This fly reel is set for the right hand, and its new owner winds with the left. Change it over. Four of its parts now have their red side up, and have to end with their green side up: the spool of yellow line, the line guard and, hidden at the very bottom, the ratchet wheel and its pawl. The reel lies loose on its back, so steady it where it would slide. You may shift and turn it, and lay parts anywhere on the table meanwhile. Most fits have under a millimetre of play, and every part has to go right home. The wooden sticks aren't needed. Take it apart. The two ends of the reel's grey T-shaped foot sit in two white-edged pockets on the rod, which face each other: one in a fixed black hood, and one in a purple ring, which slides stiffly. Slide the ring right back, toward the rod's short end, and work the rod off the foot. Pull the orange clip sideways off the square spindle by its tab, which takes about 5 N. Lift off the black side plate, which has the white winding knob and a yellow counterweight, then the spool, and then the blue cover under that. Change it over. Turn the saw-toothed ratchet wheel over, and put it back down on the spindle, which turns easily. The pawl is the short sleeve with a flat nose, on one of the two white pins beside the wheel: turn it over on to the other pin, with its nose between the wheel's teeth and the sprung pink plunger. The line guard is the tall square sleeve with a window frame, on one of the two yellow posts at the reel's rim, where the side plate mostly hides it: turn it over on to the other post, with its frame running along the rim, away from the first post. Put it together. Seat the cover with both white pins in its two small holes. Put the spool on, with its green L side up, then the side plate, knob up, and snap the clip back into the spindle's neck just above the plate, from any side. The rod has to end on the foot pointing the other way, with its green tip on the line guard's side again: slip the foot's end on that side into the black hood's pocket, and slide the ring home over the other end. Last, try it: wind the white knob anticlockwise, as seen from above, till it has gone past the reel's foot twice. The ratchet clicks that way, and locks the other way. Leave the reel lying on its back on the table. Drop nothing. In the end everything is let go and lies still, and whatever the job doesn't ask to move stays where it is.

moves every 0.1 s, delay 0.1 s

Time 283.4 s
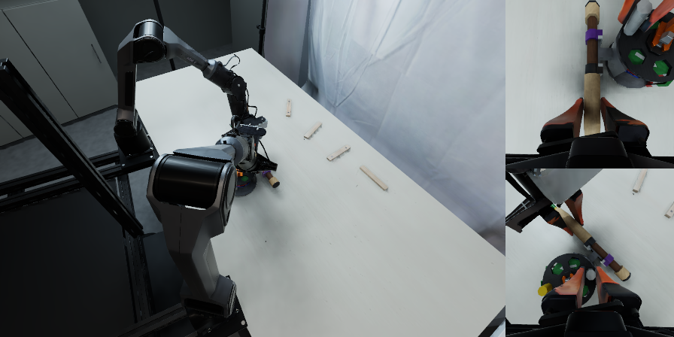C552 R503654373513588546596500472014 L501667399522591465414501449026

R482499525
R475500518
R471501512
R469501502498501500490
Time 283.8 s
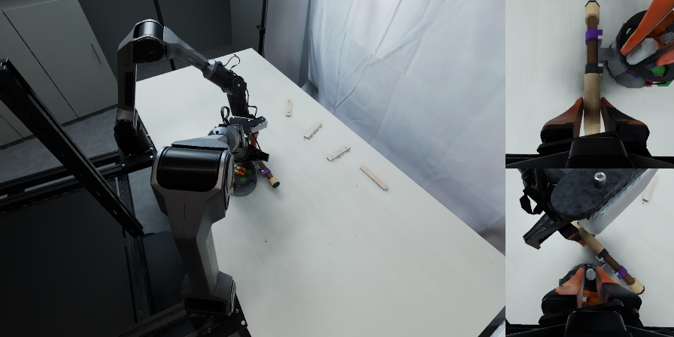C552 R497654381513587547596500473014 L501667399522591465414501449026

R469501494
R473501485
R476501477
R483501469
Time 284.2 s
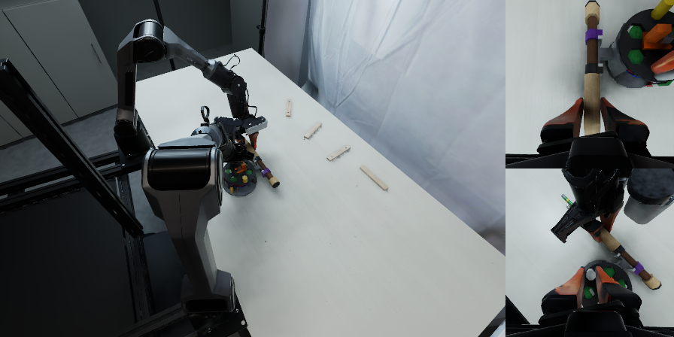C552 R487654379514588546596499473014 L501667399522591465414501449026

R490501465
R500501464
R509500464
R519500468
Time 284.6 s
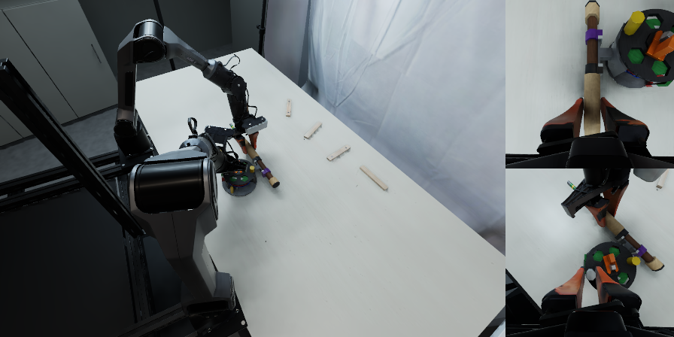C552 R483654369513588547597499474014 L501667399522591465414501449026

R526500472499502500490
R534500481499503500490
R539500488499504500490
R539499499
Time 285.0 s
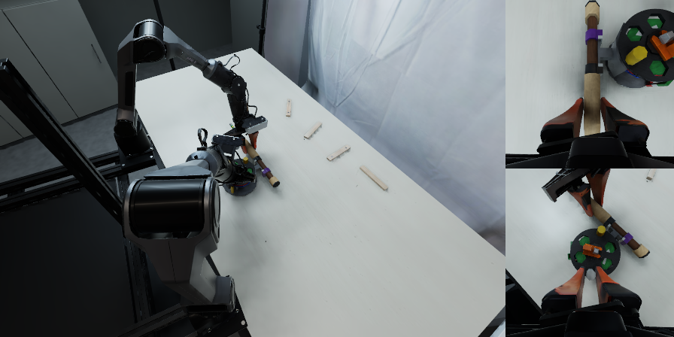C552 R490654362513588546596500473014 L501667399522591465414501449026

R536499508500501499490 L500500498
R528499518
R523498525500499500490
R513499531
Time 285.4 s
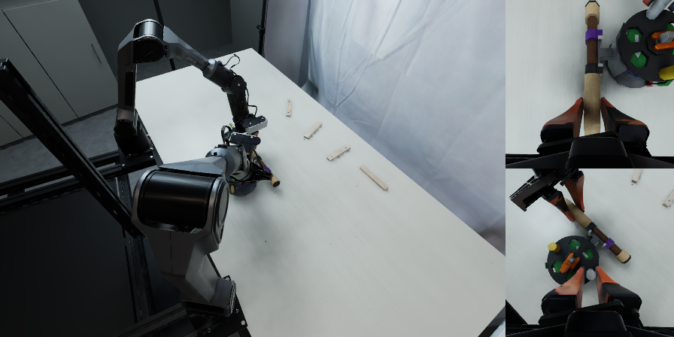C552 R501654365515588546596499471014 L501667400522591465414501449026

R505499533500498500490
R494499532
R489500527
R489500519
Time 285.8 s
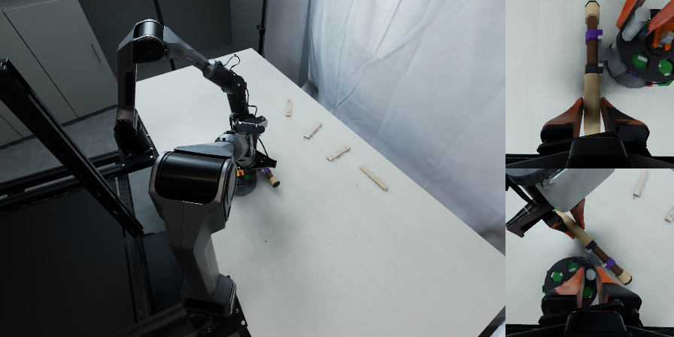C552 R503654375514587547596499473014 L501667399522591465414501449026

R487500512
R487500507
R487500505498500501490
R489500504
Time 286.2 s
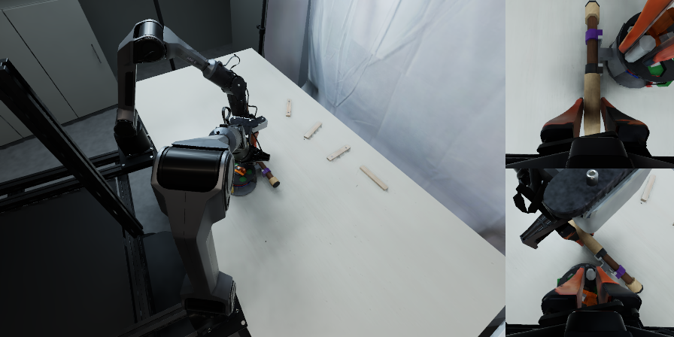C552 R498654380514587547596500473014 L501667399522591465414501449026

R490500504
R493500502
R494500501
R493500500
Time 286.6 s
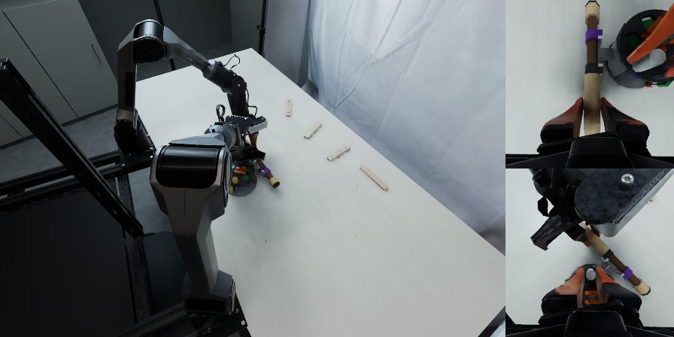C552 R495654381513588547596500473014 L501667399522591465414501449026

R492500500
R494500500499501500490
R497500499
hold
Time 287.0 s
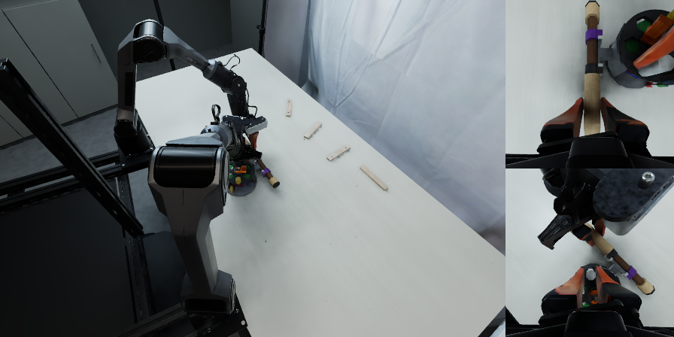C552 R493654382513588547596500473014 L501667399522591465414501449026

hold
hold
R500500499499501499519 L500500500500500500521
R500500499499501499519 L500500500500500500521
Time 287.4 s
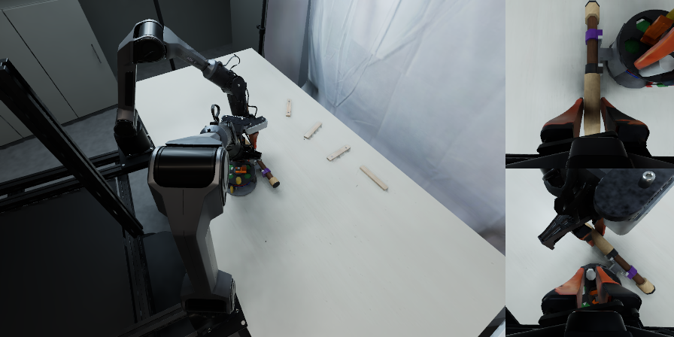C552 R493654382513588546596500473016 L501667399522591465414501449027

R501500499499501500514 L500500501500500500516
hold
R501498501
hold
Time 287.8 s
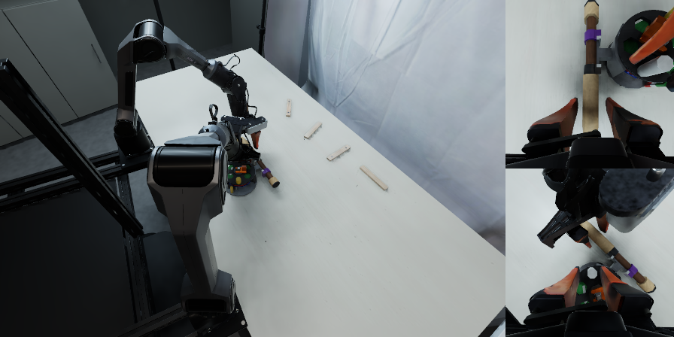C552 R492655381514588545596499473032 L501667399521591464414500450045

hold
R499487493 L499488506501499499500
R497475486 L497476511
R493472474 L495470512
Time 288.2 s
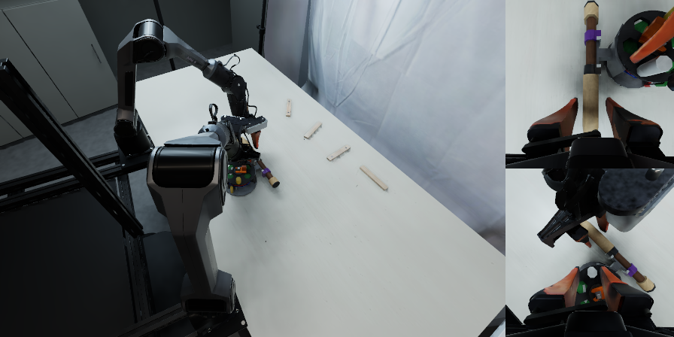C552 R492653380514588545596499472032 L501666399521591464413501450045

R489476465 L494469513
R488485461 L494474512
R491492471 L495482508
R493493476 L495485507
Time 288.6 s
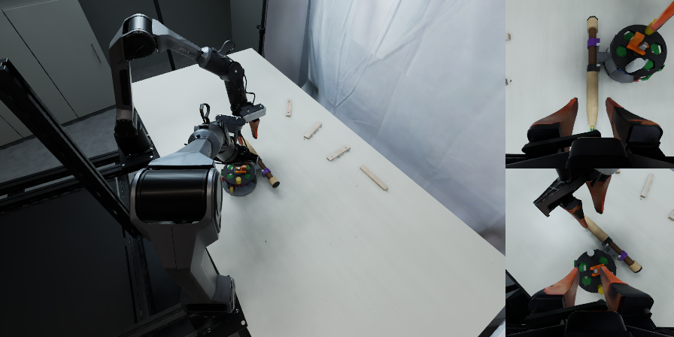C552 R489646371513588545596500472032 L499657403522591465413502450045

R494493478 L494486506
R494493478 L494487506
R495494481 L495488506
R496495484 L496490505
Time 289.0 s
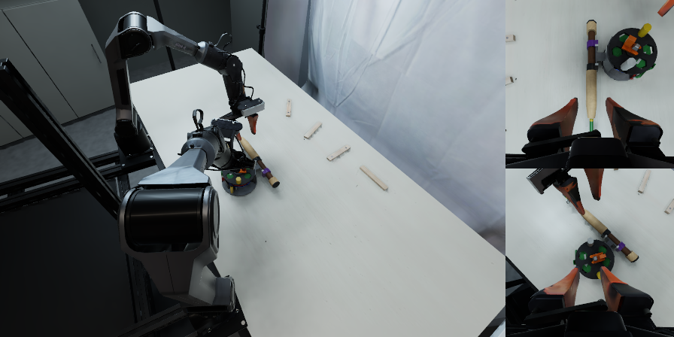C552 R488643364513588545596500471032 L498653404522591464413501450045

R497496486 L497491505
R497497488 L497491504
R497497488 L497492504
R497497488 L497492504
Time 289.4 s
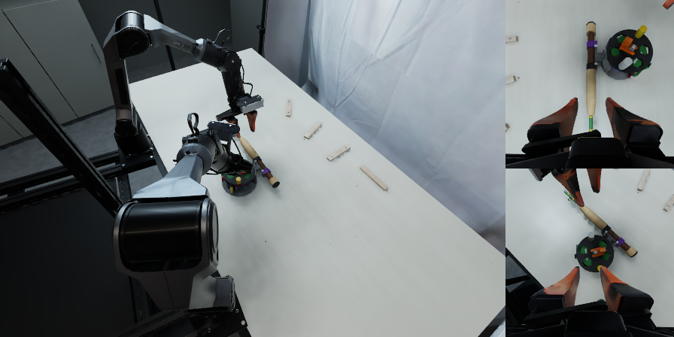C552 R487642361513588546596500472032 L497651405522591464413501450045

R497498489 L497492504
R498499492 L498494504
R499499494 L499495503
R500499496 L499497503
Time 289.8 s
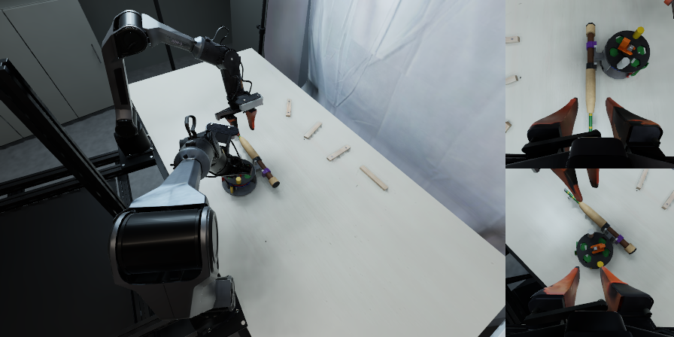C552 R486641359513588545596500471032 L497650405522591464413501450045

R500499496 L499497502
R499500496 L499497502
R499500496 L499497502
R500500497 L499498502
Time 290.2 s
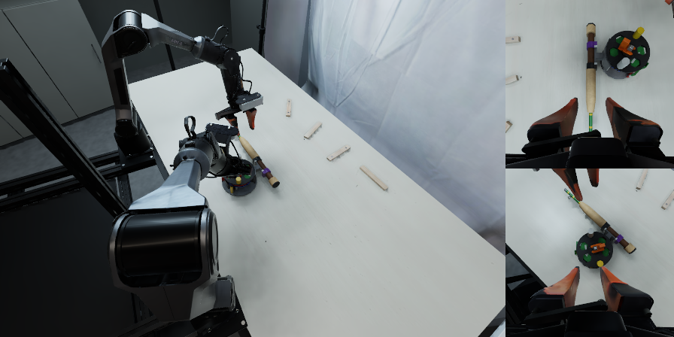C552 R486641358513588546596500472032 L497649405522591465413501450045

L499498501
hold
hold
hold
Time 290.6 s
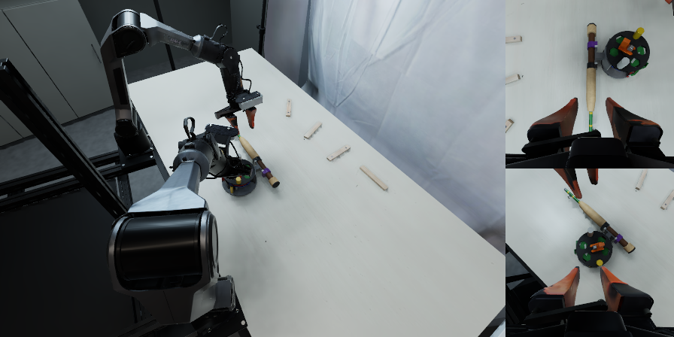C552 R486641358514588546596500472032 L497649406522591465414502449045

hold
hold
hold
hold
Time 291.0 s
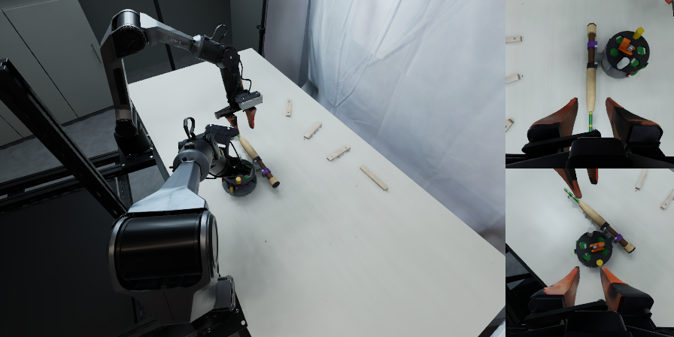C552 R486641358514588546596500472032 L497649406522591465414502449045

hold
hold
hold
hold
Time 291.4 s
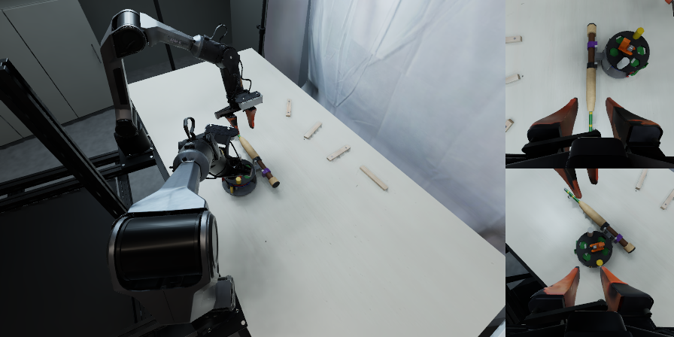C552 R486641358514588546596500472032 L497649406522591465414502449045

hold
hold
hold
hold
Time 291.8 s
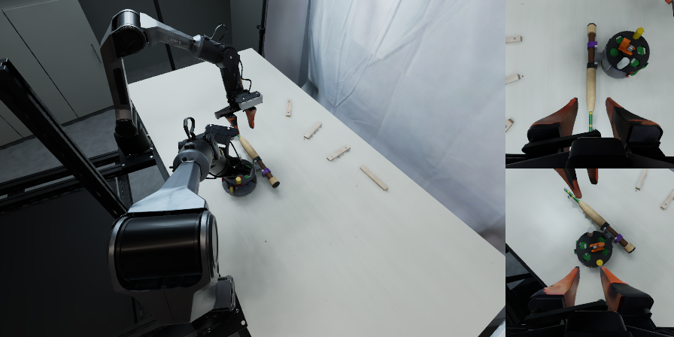C552 R486641358514588546596500472032 L497649406522591465414502449045

done
